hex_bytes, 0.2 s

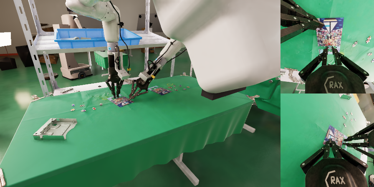R -61 365 745, -63 71 -31, -76 -50 41, 0. L -146 364 791, -1 100 -1, -76 -1 -65, 18. Camera 381, 0 40 92, 100 0 0

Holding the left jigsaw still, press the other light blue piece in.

800800800800800800FFF7F580B80080480E80EE76
